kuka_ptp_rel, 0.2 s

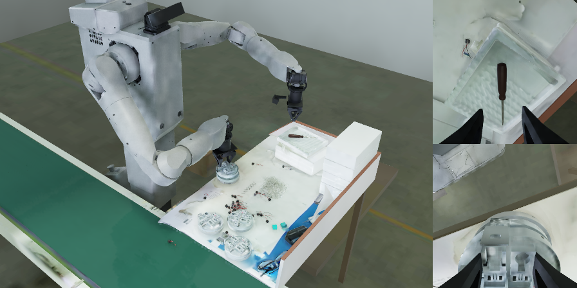R joints -50 -13 96 101 38 -30 83, 300 168 63, 0 1 -100, 47 88 1, 46. L joints 32 77 -43 -103 -21 -41 80, 492 464 231, -1 1 -100, -44 90 1, 37. Camera 1230 -1276 1348, -46 68 -56, 83 56 0

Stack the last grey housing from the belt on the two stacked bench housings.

R: PTP_REL {A1 0.81, A2 0.05, A3 0.39, A4 -1.24, A5 0.30, A6 0.59, A7 -1.14}
R: GRIP(33.2)
L: GRIP(37.6)
